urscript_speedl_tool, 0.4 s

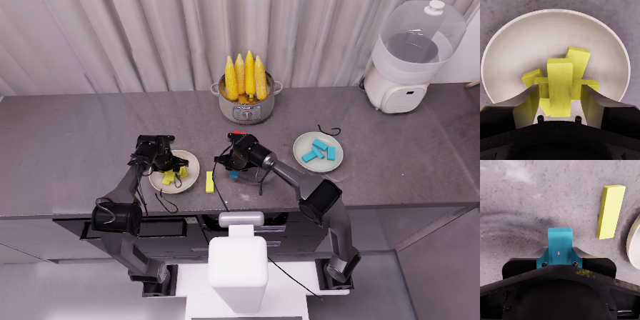R -44 838 525, -20 94 26, -98 -21 0, 28. L -287 850 527, -1 98 20, -100 -2 3, 49. Camera 913, -2 83 56, 100 3 0

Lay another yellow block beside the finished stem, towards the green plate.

speedl(in_tool([0.189, 0.144, 0.016, -0.05, 0.11, -0.04]), a=5) # right
rq_move(255) # right
speedl(in_tool([0.006, 0.000, 0.027, 0.00, 0.00, 0.01]), a=5) # left
rq_move(235) # left
